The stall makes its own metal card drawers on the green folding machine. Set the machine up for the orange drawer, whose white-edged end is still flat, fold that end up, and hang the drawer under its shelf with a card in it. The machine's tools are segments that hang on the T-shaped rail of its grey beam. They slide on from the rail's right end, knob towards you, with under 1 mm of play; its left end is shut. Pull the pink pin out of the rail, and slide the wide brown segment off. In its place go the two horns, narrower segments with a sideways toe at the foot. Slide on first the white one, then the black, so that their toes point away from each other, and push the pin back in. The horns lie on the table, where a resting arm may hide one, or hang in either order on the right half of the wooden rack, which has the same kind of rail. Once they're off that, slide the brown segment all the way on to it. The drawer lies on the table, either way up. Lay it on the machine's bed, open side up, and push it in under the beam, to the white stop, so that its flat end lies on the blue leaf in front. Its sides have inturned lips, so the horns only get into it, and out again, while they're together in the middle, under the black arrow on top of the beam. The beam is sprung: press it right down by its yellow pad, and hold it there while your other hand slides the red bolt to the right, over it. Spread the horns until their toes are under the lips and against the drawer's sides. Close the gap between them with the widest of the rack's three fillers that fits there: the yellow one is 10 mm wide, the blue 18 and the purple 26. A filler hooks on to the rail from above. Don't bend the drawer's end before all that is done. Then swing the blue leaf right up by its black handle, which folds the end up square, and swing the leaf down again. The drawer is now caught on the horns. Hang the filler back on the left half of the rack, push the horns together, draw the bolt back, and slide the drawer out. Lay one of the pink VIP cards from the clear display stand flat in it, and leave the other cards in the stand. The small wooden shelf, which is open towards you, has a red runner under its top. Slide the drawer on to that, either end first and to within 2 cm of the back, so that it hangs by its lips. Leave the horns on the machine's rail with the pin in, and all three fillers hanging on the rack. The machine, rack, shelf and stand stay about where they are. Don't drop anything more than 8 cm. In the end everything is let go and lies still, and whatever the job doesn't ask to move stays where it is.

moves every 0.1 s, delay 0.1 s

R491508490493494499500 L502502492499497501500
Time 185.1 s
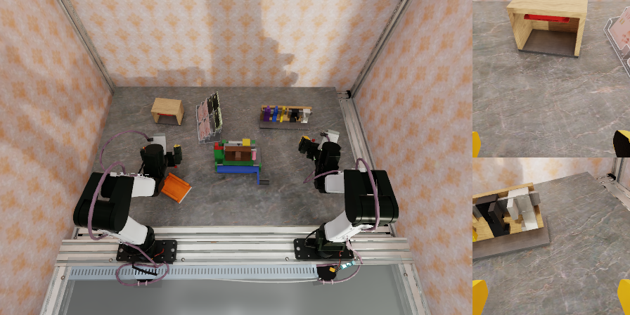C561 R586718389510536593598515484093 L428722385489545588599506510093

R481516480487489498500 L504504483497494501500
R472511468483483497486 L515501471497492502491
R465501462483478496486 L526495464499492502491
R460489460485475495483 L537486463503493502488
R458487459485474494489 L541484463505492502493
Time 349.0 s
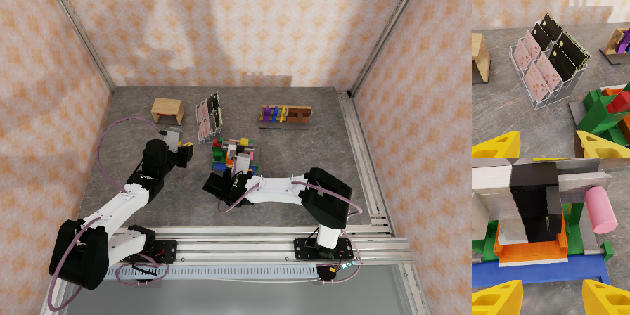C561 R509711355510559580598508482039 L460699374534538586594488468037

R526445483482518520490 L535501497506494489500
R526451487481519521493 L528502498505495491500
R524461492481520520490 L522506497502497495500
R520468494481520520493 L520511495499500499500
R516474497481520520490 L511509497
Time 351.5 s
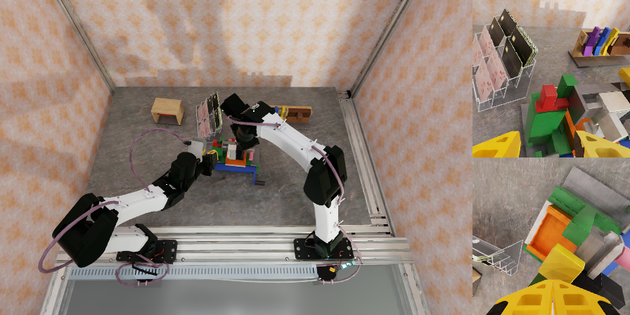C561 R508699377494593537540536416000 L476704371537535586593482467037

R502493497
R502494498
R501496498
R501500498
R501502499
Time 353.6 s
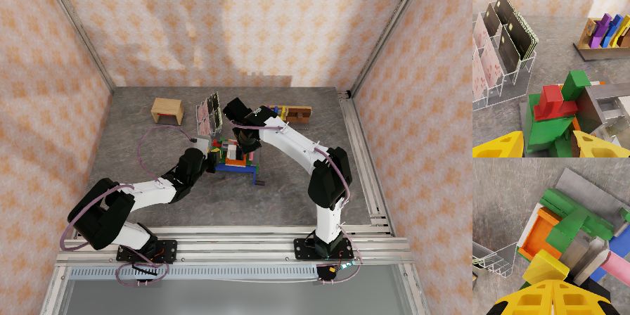C561 R510701375494593537540536416000 L479710376535540585594484469033

R494522504 L507490516504500497500
R494523504 L505488514504500497500
R495524504 L505486513504500497500
R495522504 L504484513505500496500
R495523504500500499500 L504484513505500496500
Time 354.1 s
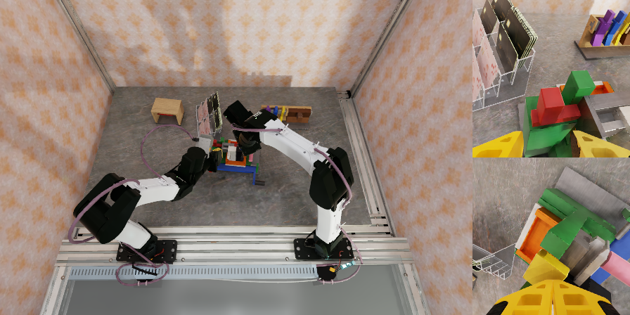C561 R510704375493592538539538416000 L480712377535541584594484469033

R495524504 L504485512504500497500
R495523504 L503486512504500497500
R495522504 L503487509504500497500
R495520504 L502492505503501498500
R495520504 L502496502
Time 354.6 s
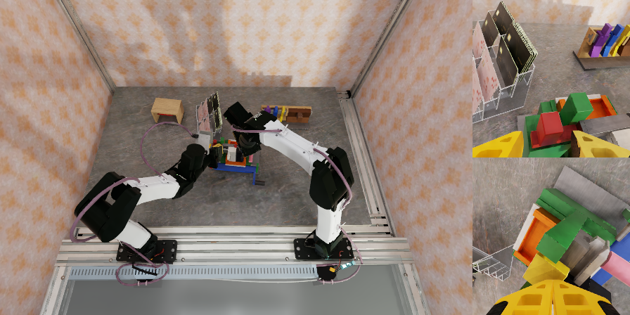C561 R510705375493592538539538416000 L481708380536537586593482469033

R496518504 L502498501
R496516504
R497515503
R497514503
R499513502
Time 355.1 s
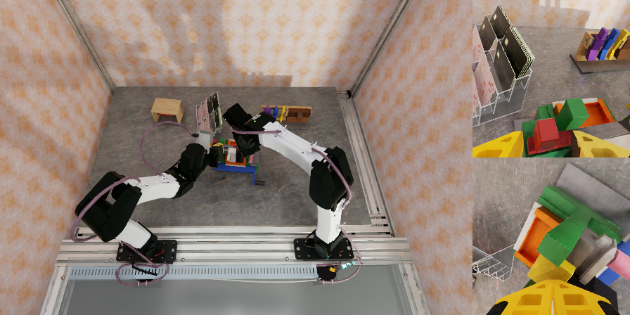C561 R509706376492591540539540417000 L481708380537536586593482468033

R501512499498500497500
R502509497497500497500
R503508496497500498500
R503506496497500498500
R503504497
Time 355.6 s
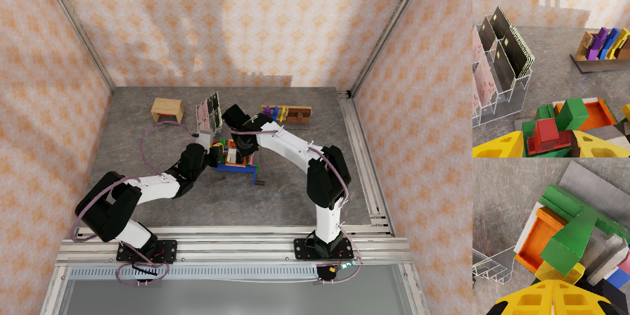C561 R508708377492591540539539417000 L481708380537536586593482468033

R503504496
R503504496
R503504496
R503504496
R503504496
R503504496
R503504496
R503504496
R503504496
R503504497 L504500499500500501494
R503504496 L509499497500501501494
R503504496 L508499498
R503504496 L508499498
R503504496 L505501499500498501500
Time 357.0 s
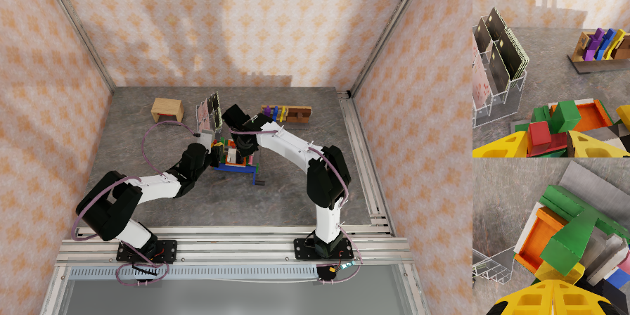C561 R508708377492591540539539417000 L483707381538535586593482467028

R503504496 L508500498
R503504496 L510500497
R503504496 L510500497499500500500
R503504496 L511501497
R503504496 L511501496498502499500
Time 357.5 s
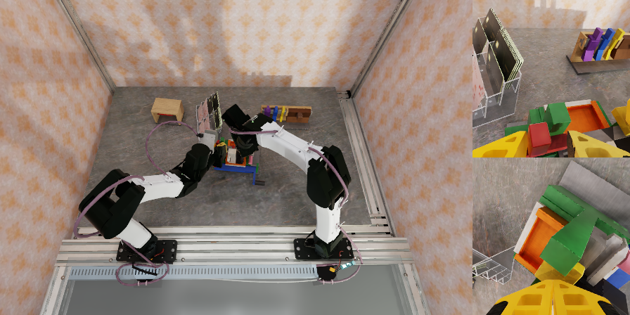C561 R508708377492591540539539417000 L485707380537535586593484467028

R503504496 L509501496
R503504496 L506501497
R503504497 L505501497
R503504496 L504501497
R503504496 L504502497
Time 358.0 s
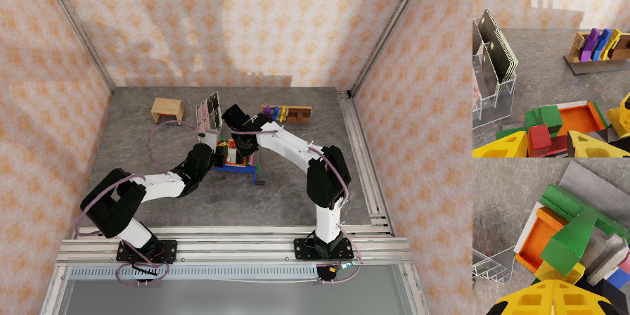C561 R508708377492591540539539417000 L486707380537535586593484467028

R503504496 L504502497
R503504497 L503502497
R503504496 L503502497
R503504496 L502502497
R503504496 L502502497
R503504496 L502502497
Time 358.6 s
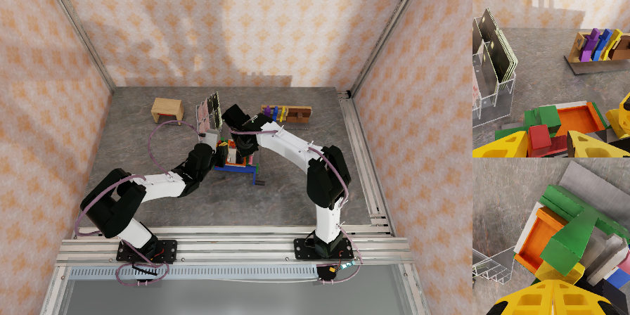C561 R508708377492591540539539417000 L486707380536536586593483468028

R503504496 L502502498
R503504497 L502502498
R503504496 L502502498
R503504496 L502502498
R503504496 L502502498
R503504496 L502502498
R503504496 L496504493498502501504
R503504496 L490506489496503502500
R503504497 L485507477494505503500
R503504497 L480505467494505505500
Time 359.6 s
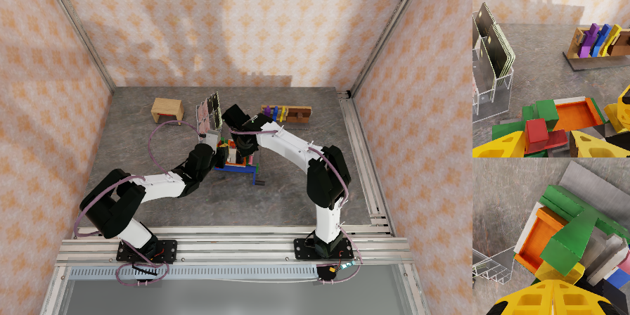C561 R508708377492591540539539417000 L487708378539539584592483465031

R503504496 L469507465492509509500
R503504496 L460507471492512513500
R509496492496500495500 L447504480492514516505
R516488487494500492500 L436502487493515518505
R516477485499497488514 L437499491495513517505
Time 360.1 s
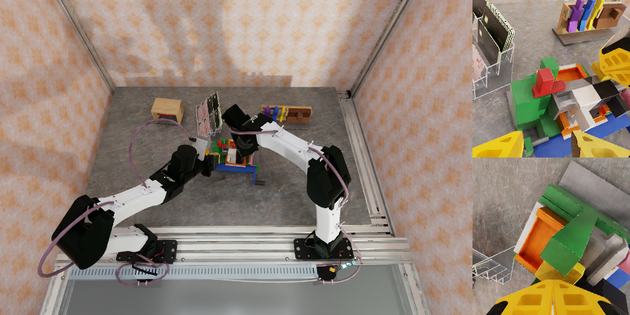C561 R508708377493592539539539417000 L473705369547550573588486454036

R516466482504494484507 L445492494497512516500
R512460475511489479508 L457485499501510513500
R509455471518485476500 L462483502504508511500
R503453474523483477512 L466486507505503509500
R502452478525483479509 L469486512507498508500
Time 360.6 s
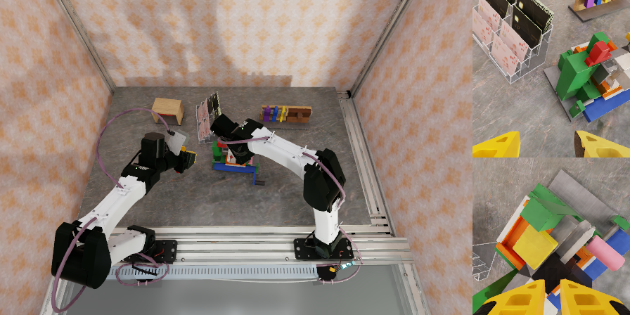C561 R506706366508588547560533427015 L456702369546559566585493447038

R500454485526484481512 L478488511507497507500
R497458491527485483508 L484491509506498506500
R493466494527484483513 L486493507505498505500
R489470496527484483509 L486494507505497504500
R484473499527484484512 L487494507505497504500
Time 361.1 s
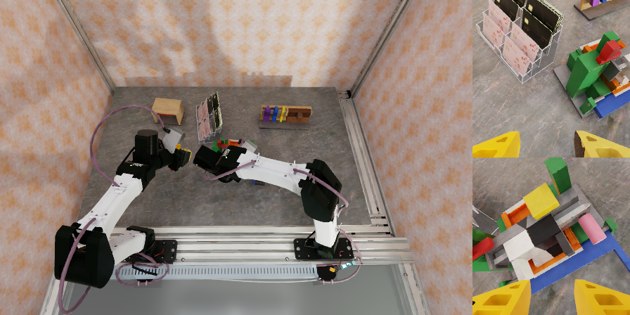C561 R503706358516571568584526453035 L454700370545559567584497446038

R481476502527484485508 L487494507505497503500
R478485505527484484512 L489494506504497503500
R476493507526485483509 L492494505504498502500
R476499510523486484511 L496494504503498502500
R477501511521487486507 L497495503503498501500
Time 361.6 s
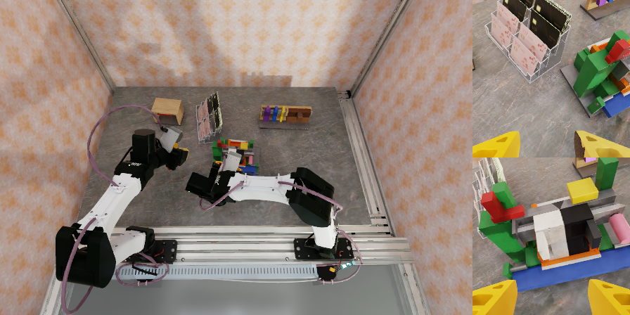C561 R496713356512549586597512480054 L451700371542559569585500448038

R482497512517490489506 L498495503
R485494511514493491500 L499496502
R490487509511496495500 L500497502
R495484506508498497500 L500498501
R498480504507499500500 L500498501
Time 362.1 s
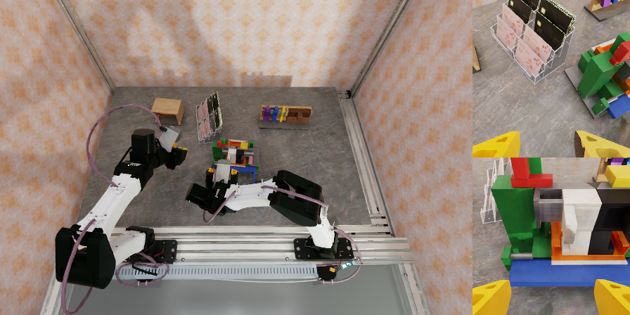C561 R493721358509539592600498491060 L450699372541559570586502449038

R497478504506500501500
R497478504506501502500
R497477504505501503500
R497477504505501503500
R497478503505501503500 L501502499
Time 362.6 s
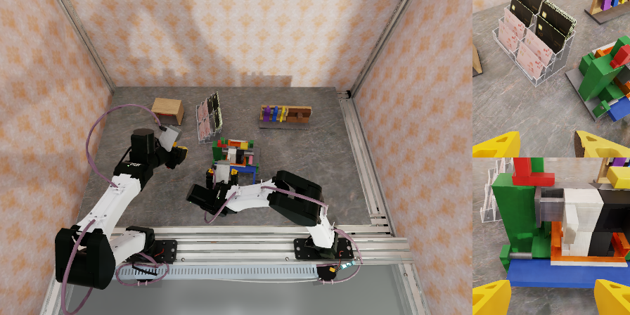C561 R494721358509538592600496492060 L450698372541558571586502449038

R497479503505501503500 L501502499
R497480503504501503500 L501502499
R496482502503500504500 L501502499
R496484501502500504500 L500502499
R496487501501500504500 L500502499
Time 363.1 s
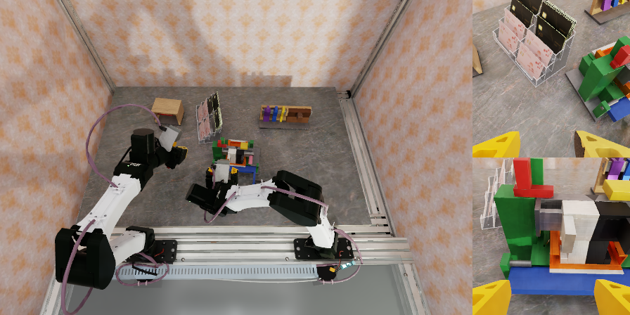C561 R493718359509535593600496491060 L450698372541558571586502449038

R497491501500500503500 L500502499
R499497500 L500502499
R501502499 L500502499
R502503499 L500502499
R501503499 L500502499
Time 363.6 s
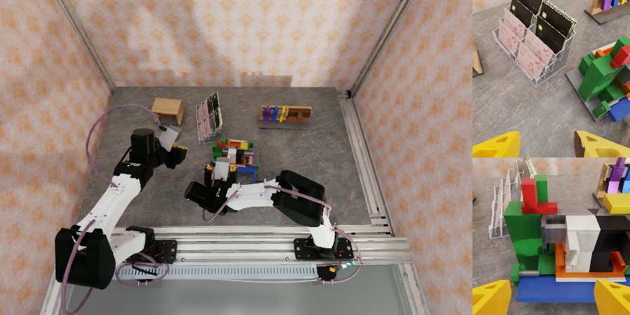C561 R492715359508534594600500491060 L450698372541558571586502449038

R501503499 L500502500
R501503499 L500502499
R501503499 L500502499
R501503499 L500502499
R501503499
R501502500
R499505506498499501500
R496507513497498503500
R498508519498498503500
R499508522
